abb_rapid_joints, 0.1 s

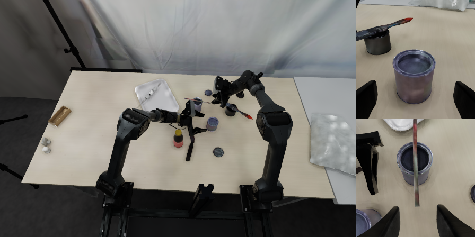R joints 6 127 -102 36 66 -87, 465 -135 125, 10 53 -84, 98 -18 0, 38. L joints -27 133 -74 74 -59 -34, 357 -78 59, 9 -95 -28, -99 -10 1, 84. Camera -148 30 931, 52 2 -86, 4 -100 0
T_ROB_R: MoveAbsJ [6.3,126.8,-102.3,36.1,65.9,-87.0], vmax, fine, tool0;
T_ROB_R: g_MoveTo 37.7;
T_ROB_L: MoveAbsJ [-27.5,132.8,-74.0,73.6,-58.6,-34.4], vmax, fine, tool0;
T_ROB_L: g_MoveTo 83.9;

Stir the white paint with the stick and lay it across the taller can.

T_ROB_R: MoveAbsJ [7.0,127.6,-101.8,36.4,64.4,-87.3], vmax, fine, tool0;
T_ROB_R: g_MoveTo 36.4;
T_ROB_L: MoveAbsJ [-27.5,132.7,-74.0,73.6,-58.7,-34.4], vmax, fine, tool0;
T_ROB_L: g_MoveTo 84.9;
